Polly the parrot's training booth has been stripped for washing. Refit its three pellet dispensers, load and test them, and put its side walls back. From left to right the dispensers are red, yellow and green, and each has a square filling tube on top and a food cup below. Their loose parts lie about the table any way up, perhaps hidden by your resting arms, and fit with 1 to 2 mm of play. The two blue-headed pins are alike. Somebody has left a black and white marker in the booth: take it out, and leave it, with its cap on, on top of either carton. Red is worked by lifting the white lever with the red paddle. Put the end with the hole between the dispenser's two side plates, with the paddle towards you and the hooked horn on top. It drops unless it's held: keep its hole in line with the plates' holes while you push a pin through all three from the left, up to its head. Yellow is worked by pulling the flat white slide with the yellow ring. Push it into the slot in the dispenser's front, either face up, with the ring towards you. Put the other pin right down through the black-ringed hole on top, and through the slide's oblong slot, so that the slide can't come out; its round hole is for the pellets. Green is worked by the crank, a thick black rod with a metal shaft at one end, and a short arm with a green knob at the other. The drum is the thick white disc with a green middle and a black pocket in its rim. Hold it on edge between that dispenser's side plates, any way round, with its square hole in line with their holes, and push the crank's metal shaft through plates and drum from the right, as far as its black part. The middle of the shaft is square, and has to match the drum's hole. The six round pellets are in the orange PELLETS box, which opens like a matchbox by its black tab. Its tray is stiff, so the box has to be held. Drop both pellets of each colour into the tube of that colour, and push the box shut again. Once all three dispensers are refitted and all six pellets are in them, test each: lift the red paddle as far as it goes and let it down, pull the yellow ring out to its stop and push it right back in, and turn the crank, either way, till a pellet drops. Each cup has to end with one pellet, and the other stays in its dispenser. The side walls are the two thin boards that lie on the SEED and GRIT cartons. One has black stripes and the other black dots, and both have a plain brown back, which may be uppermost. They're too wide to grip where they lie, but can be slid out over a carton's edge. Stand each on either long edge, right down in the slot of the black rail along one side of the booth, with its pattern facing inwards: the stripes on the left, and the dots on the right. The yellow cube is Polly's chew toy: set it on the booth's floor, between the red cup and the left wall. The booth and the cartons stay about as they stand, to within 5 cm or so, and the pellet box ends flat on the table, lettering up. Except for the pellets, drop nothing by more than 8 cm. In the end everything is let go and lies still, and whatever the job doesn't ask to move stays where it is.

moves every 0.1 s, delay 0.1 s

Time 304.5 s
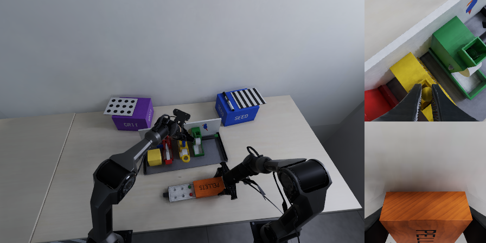C552 R533718319449586494513501401072 L497689375524588541586501449012

R500500504500505499490
R500499504499505500490
R501499504500505500490
R500499504500505499490
R500499504500505499490
R500499504500505500490 L499499501
R501500504500505500490 L498499502
R501499504500505499490 L498499502
R500500504500504499490 L498499502
R500500504500505499490 L498499502
R501499504500505500490 L498499502
R501499504500505500490
R501499504500505499490
R500500504500504499490
R500499504500505500490
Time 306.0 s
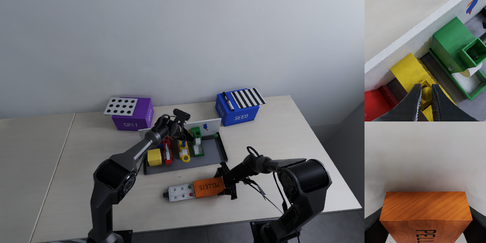C552 R533718319449586494513501401072 L497689375523588541586501448012

R501499504500505500490
R501500504500505499490
R500500504500504499490
R500499504500505499490
R501499504500505500490
R501499504499505500490 L501500499499500500514
R500499504500505499490 L500500500499500500512
R500499504500505499490 L500500499499500500507
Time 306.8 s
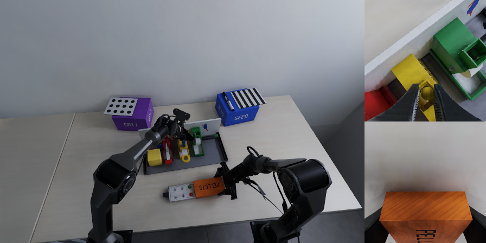C552 R533718319449586494513501401072 L497688376524588542586501448024

R500500504499505500490 L499501498
R501500505500505500490 L499502498
R501499504500505499490 L499502498
R500499504500505499490 L499501498
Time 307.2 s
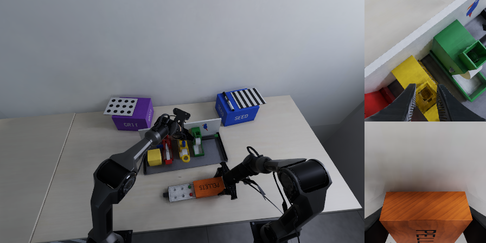C552 R533718319449586494513501401072 L497688376524588542586501448024

R500499504499505500490 L499501498
R501499505500505500490 L499490497
R500499504500505500490 L499479496
R500499504500505499490 L501474479497497499500
R500500504500505499490 L503473462495493497500
R500500504500505500490 L507486441491487496500
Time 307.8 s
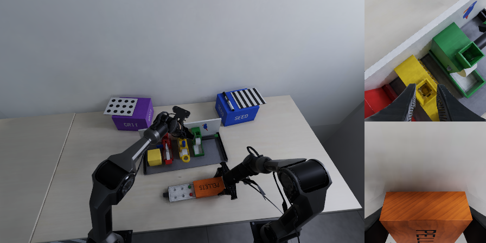C552 R533718319449586494513501401072 L497681372524588541587499451024

R501499504500505500490 L512502425486484497500
R501499504500505499490 L512520419483481499500
R500500504500504499490 L510529419483479501500
R500500504499505500490 L503532421484477503500
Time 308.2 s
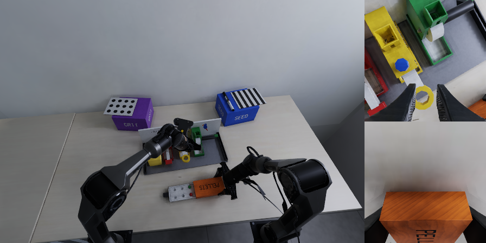C552 R533718319449586494513501401072 L502685349521593531594489469024

R501499504500505500490 L498532422486476504500
R500499504500505499490 L491530424488475506500
R500499504500505499490 L487529427491475507500
R500499504499505500490 L489530442493478508500
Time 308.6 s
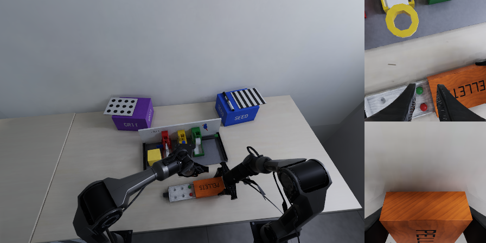C552 R533718319449586494513501401072 L503695324510597521600491496024

R501499505500505500490 L493532456495481509500
R500499504500505499490 L495526472497487508500
R500500504500505499490 L494523481498491508500
R500499504499505500490 L493514489499495506500
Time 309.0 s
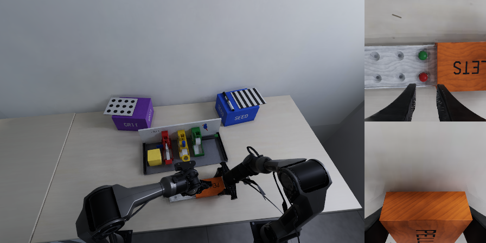C552 R533718319449586494513501401072 L503703313501598518599496513024

R501499504500505500490 L493509494500498505500
R501499504500505500490 L493505496500499504500
R500499504500505499490 L492504496500500504500
R500500504500505499490 L492504496500500504500
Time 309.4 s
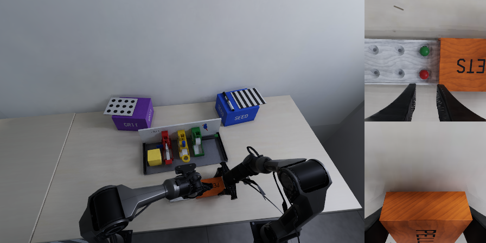C552 R533718319449586494513501401072 L503704312500598518599497516024

R500500504499505500490 L492504497500500504500
R501499504500505500490 L492504497500500504500
R500499504500505499490 L492504497499500504500
R500499504500505499490 L492504496499500504500
R500499504499505500490 L492504496499500504500
R501500504500505500490 L493504497500500503500
R501499504500505500490 L493504497500500503500
R500499504500505499490 L493504497500500503500
R500500504500504499490 L495513498499500503500
R500500504499505499490 L497519499499500503500
R501499504500505500490 L498519500
R501499505500505500490 L500517501
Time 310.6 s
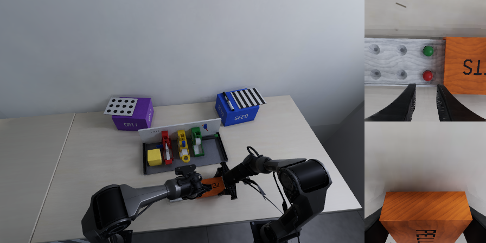C552 R533718319449586494513501401072 L502708312498599517599500515024

R500499504500505499490 L500516502
R500499504500505499490 L499515502
R500499504500505500490 L498513502
R501500504500505500490 L497512502
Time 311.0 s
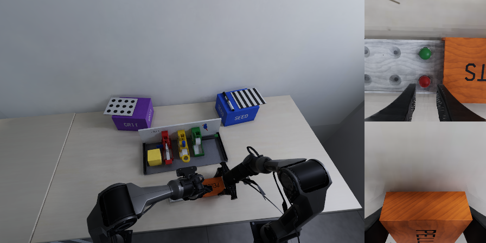C552 R533718319449586494513501401072 L503713312498599517599500515024

R501499504500505499490 L497509501
R500500504500504499490 L497510501
R500500504499505499490 L497512501
R501499505500505500490 L497512501
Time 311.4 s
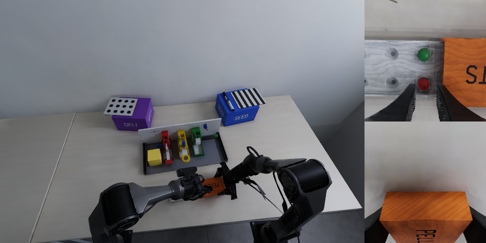C552 R533718319449586494513501401072 L504713312498599517599499515024

R501499505500505500490 L496512500
R500499504500505499490 L496512500
R500499504500505499490 L496512500
R500500504499505500490 L496512500
R501500504500505500490 L496512500
R500499504500505499490 L496512500
R500499504500504499490 L496512500
R501500504500505499490 L496512500
R501499504500505500490 L496512500
R501499504500505500490 L496512500
R500500504500505499490 L496511500
R500500504500504499490 L496512500
R500499504500505499490 L496512500
R501499505500505500490 L496512500
R501500504499505500490 L496512500
R501499504500505499490 L496512500
R500499504500505499490 L496512500
R500499504499505500490 L496512500
R501499504500505500490 L496512500
R500499504500505499490 L496512500
R500500504500505499490 L496512500
R500500504499505500490 L496511500
R501499504500505500490 L496512500
R501499504500505499490 L496512500
R500500504500505499490 L496512500
R500499504500505500490 L496512500
R501499504500505500490 L496512500
R501500504500505499490 L496512500
R500500504500504499490 L496512500
R500500504500505499490 L496512500
R501499504500505500490 L496512500
R501499504500505500490 L496510500
R501500504500505499490 L497508500
R500500504500504499490 L498506500
R500500504500505499490 L498504500
R501499505500505500490 L499503500
R501499504499505500490 L500501500
R500499504500505499490 L500500500
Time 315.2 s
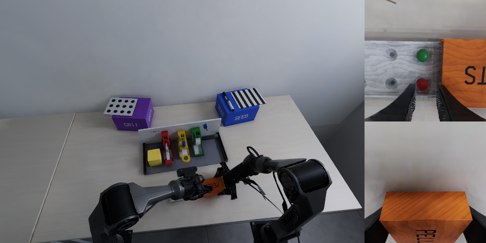C552 R533718319449586494513501401072 L504713313498598517599499515024

R500500504500505499490 L500498500
R500500504499505500490
R501499504500505500490 L498499500
R501499504500505499490 L498499499
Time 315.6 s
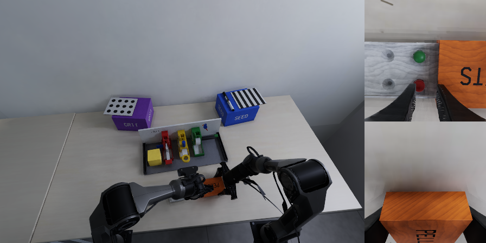C552 R533718319449586494513501401072 L505713313499598518599499515024

R500500504500505499490 L498500499
R500500504499505500490 L498500499
R501499504500505500490 L498500500
R500499504500505499490 L498500500
R500499504500505499490 L498500500
R500500504500505500490 L498500499
R501500505500505500490
R501499504500505499490
R500500504500504499490
R500500504499505499490
R501499505500505500490
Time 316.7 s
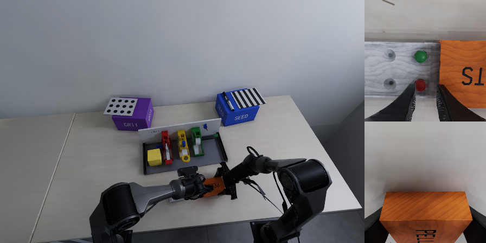C552 R533718319449586494513501401072 L504713313498598517599500515024

R501499505500505500490
R500500504500505499490
R500499504500505499490
R500499504499505500490 L499503500
R501500504499505500490 L498506501
R500499504500505499490 L497507501
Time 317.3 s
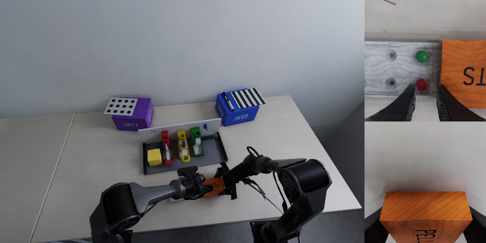C552 R533718319449586494513501401072 L504713313497599517599500515024

R500499504500505499490 L496509500
R500500504499505500490 L495512499
R501499505500505500490 L495512499
R500499504500505499490 L495512499
R500499504500505499490 L495512499
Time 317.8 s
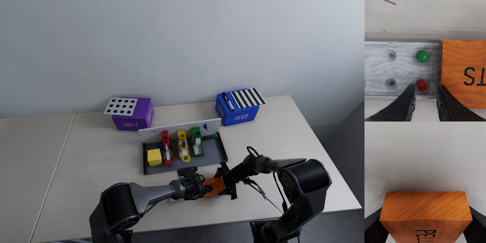C552 R533718319449586494513501401072 L504713313498598517599499515024

R500499504499505500490 L495512499
R501500505500505500490 L495512499
R500499504500505500490 L495512499
R500499504500505499490 L495512499
R500500504500504499490 L495512499
R500500504500505499490 L495512499
R501499505500505500490 L495512499
R501499504499505500490 L495512499
R500499504500505499490 L495512499
R500499504500505499490 L495512499
R500499504499505500490 L495512499
R501500505500505500490 L495512499
R500499504500505500490 L495512499
R500499504500505499490 L495512499
R500500504500504499490 L495512499
R500500504499505499490 L495512499
R501499504500505500490 L495512499
R501499505500505500490 L495512499
R500500504500505499490 L495512499
R500500504500505499490 L495512499
R500499504499505500490 L495512499
R501499504499505500490 L495512499
R501499504500505499490 L495512499
R500499504500505499490 L495512499
R500500504499505500490 L495512499
R501500504500505500490 L495512499
R500499504500505499490 L495512499
R500499504500505499490 L495512499
R501500504499505499490 L495512499
R501500504500505500490 L494506499500500502495
R501499505500505500490 L494501499500500502495
R500499504500505499490 L493497499500500502492
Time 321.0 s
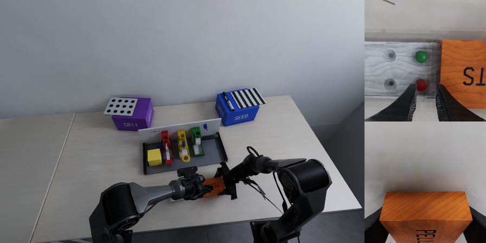C552 R533718319449586494513501401072 L504713313499598518599499515020

R500500504500504499490 L493493499500500502494
R500500504499505500490 L493494499
R501499504500505500490 L496494500
R500499504500505499490 L498496500
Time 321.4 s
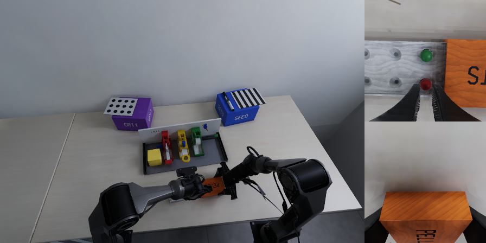C552 R533718319449586494513501401072 L503713312496598517599501515015

R500500504500505499490 L499496501
R500499504499505500490 L499497501
R501499505500505500490 L499496501
R500499504500505500490 L499496501
R500500504500505499490 L499497501
R500500504500505499490 L499497501
R501500504499505499490 L499496501
R501500504499505500490 L499496501
R501499505500505500490 L499497501
R500499504500505499490 L499497501
R500499504500505499490 L499497501
R500500504499505500490 L499497501
R501500505500505500490 L499497501
R500499504500505499490 L499497501
R500499504500505499490
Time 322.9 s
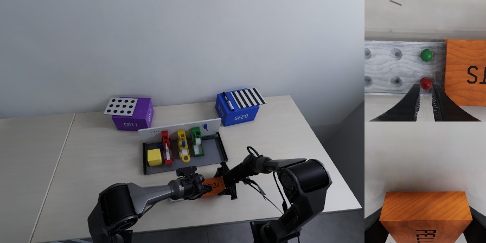C552 R533718319449586494513501401072 L503712313497598517599500516015

R500500504499505499490
R501500504500505500490
R501499505500505500490
R500499504500505499490
R500500504500504499490
R500500504499505500490
R501499504500505500490
R500499504500505499490
R500500504500505499490
R500500504499505500490
R501500505500505500490
R500499504500505499490
R500499504500505499490
R501500504500505499490 L500504499500500500506
R501500505500505500490 L500508499500500500506
R501499504500505500490 L500510499
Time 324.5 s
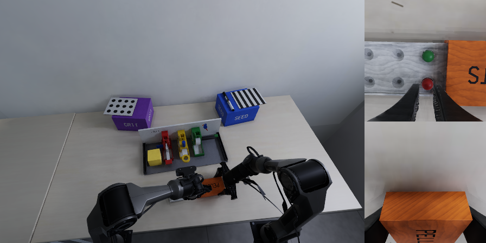C552 R533718319449586494513501401072 L502712312496598517599501515020

R500499504500505499490 L501511500
R500500504500504499490 L502512501
R500500504499505499490 L502512501
R501499505500505500490 L502512501
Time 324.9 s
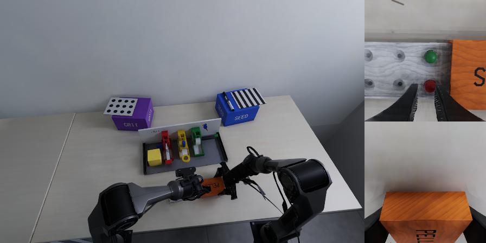C552 R533718319449586494513501401072 L502714312496598518599501514020

R501499505500505500490 L502509501
R500500504500505499490 L501507501
R500500504500505499490 L501505500
R500499504500505500490 L501505500
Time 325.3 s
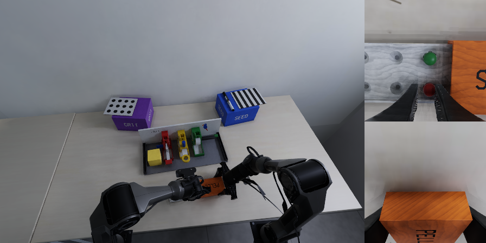C552 R533718319449586494513501401072 L502716313496598518599501514020

R501499505500505500490 L501505500
R501500504500505499490 L501504500
R500500504500504499490 L501505500
R500500504500505500490 L501504500
R501499505500505500490 L501504500
R501499504500505499490 L501504500
R500500504500504499490 L501504500
R500500504499505500490 L501504500
R501499505500505500490 L501504500
R500499504500505499490 L501503500
R500499504500505499490
